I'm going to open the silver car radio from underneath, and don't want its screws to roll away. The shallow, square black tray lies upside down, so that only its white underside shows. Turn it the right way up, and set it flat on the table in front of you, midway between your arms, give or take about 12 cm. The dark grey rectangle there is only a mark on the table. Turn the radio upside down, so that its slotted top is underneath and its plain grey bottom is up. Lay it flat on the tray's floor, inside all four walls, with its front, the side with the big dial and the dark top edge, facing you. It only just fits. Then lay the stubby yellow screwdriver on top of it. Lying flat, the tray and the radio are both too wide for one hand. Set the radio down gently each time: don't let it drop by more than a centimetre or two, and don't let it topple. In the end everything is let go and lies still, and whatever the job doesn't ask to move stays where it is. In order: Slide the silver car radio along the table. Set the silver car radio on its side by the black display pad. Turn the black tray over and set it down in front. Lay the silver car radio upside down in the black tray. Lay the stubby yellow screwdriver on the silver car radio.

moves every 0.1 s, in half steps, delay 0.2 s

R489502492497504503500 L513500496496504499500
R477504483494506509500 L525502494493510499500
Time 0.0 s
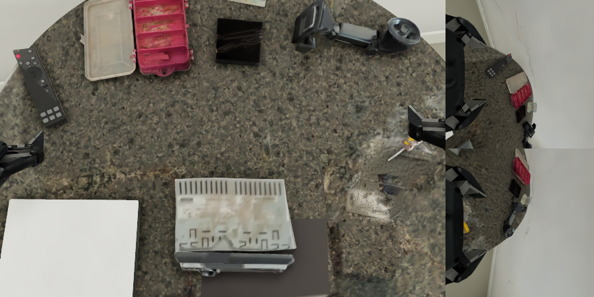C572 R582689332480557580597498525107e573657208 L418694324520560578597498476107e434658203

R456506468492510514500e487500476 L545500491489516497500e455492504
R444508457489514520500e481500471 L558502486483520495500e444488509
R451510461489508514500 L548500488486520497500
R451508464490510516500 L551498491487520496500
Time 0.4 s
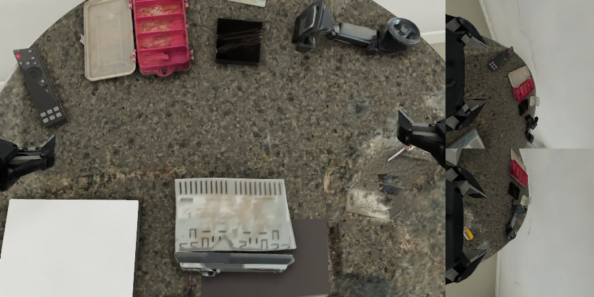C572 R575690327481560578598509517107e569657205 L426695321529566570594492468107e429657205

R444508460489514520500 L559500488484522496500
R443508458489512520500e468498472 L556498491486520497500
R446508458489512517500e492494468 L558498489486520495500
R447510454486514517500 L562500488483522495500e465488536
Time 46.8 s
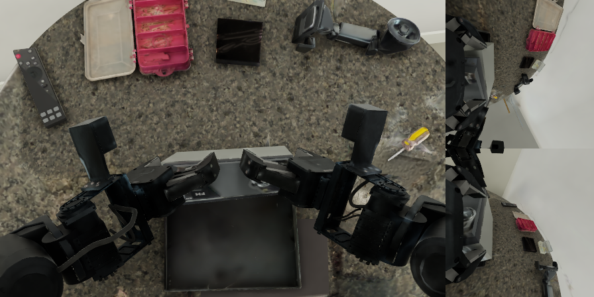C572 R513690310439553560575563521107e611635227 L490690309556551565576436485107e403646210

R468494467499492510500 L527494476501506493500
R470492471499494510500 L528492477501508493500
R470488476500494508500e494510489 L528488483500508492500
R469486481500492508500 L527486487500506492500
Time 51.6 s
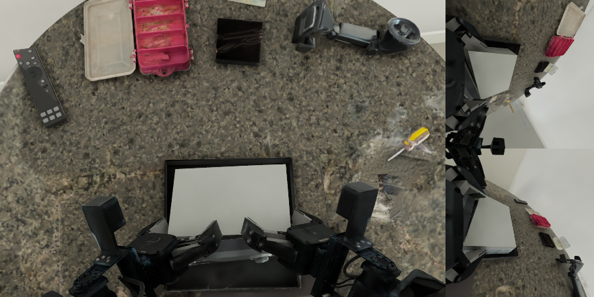C572 R513711290438551560574563523107e608640214 L491710289557550565575436483107e406647196

R477490483499494510500 L517494488498504493500
R483488483499492510500 L511494489498506493500
R498486487497492511500 L496490490498506493500
R513482493497492511500 L480488495498506493500
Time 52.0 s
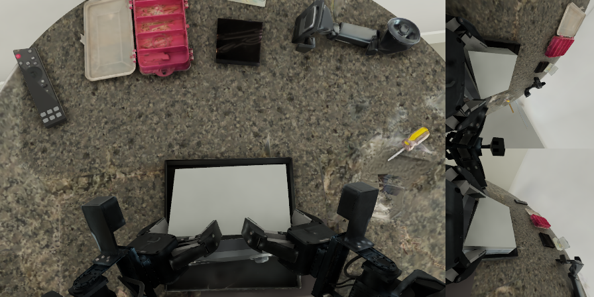C572 R513711290437550559573564524107e609639214 L491710289558549564574435483107e405646196

R537466499500494506500 L459470499
R558456506 L439460502
R568448507499502499500 L435448498
R571444510497506497500 L435442498
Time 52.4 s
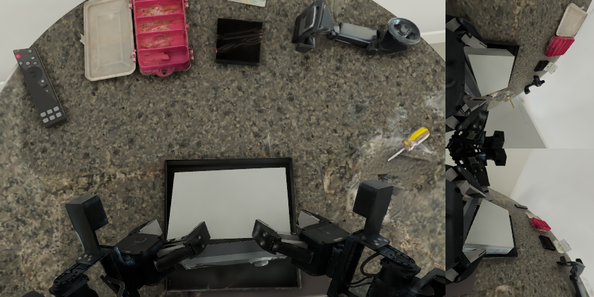C572 R519705289432548556569568526107e614633214 L484705288562548562571432482107e399641196

R565466519491514492494 L451458502
R560490525486522489494 L463476506
R550502529483526489491 L476488507
R550506532481528488494 L478492509e493492496
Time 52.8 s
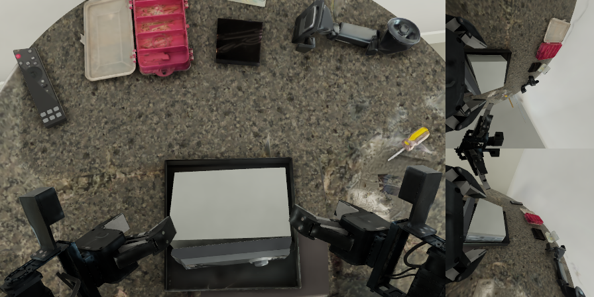C572 R532699293440555559574566513103e622624215 L474696288562548562571432482107e390634195

R547504535481528488491 L480492509e496494496
R547502537484528488494e496508499 L480492509
R547502537484528488491e491514497 L482492510
R546506533483530489494 L480494509
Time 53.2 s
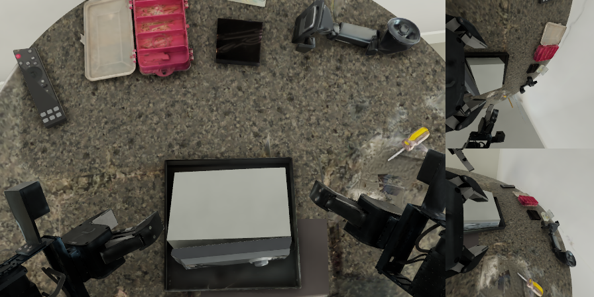C572 R543701299460568561581558488093e622623216 L471695290562548562571432482107e388631195

R544508535483530489492 L480492509
R546506539483530489494 L479492510
R546504542483528489492 L480494509
R547504543483528489494 L480494509
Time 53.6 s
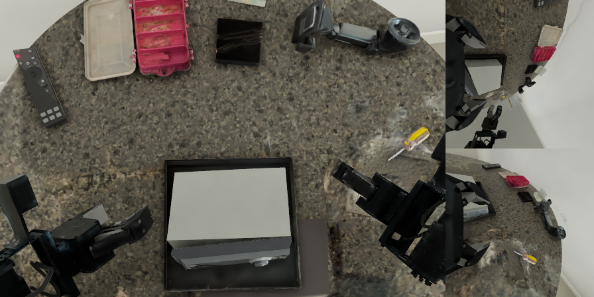C572 R553704305480580556580547463085e620627217 L467693291562548562571432482107e386629196

R546504542484530488491 L480494509
R546504542484530488494 L479494510
R544504540483530489492 L478494509
R547504543484530488494 L478496509
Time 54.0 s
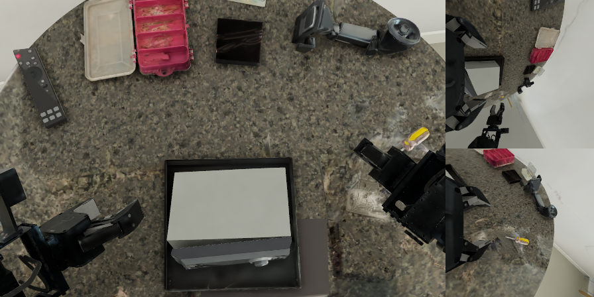C572 R564706311499589547574532441075e616631222 L464691293562548562571432482107e385627197

R544502543484528488491 L478496509
R539502538486526492494 L480496509
R523500528491518494500 L486498506
R520502522491514494494 L487498504
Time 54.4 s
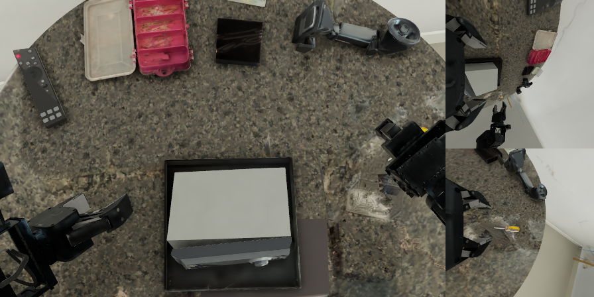C572 R574708318516593533562517424066e611635228 L461690295562548562571432482107e383625198

R520504519491514494495 L487498504
R517502520494512494500 L487498504
R512502514496510496500 L492500503
R510502513494508497500 L492500503
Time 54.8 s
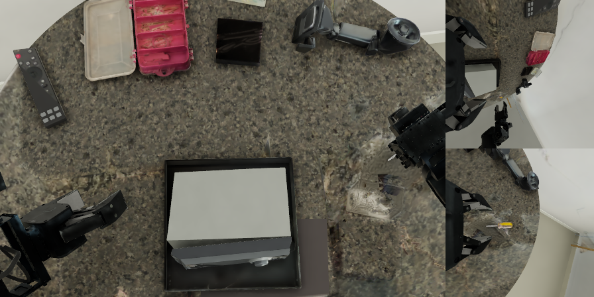C572 R578709321523594526555510417061e607637233 L459689296562548562571432482107e382624198

R506500508496504499500 L493500502
R504500510499504499500 L493500502
R507502507497506497500 L494500503
R509502508496508496500 L493500504
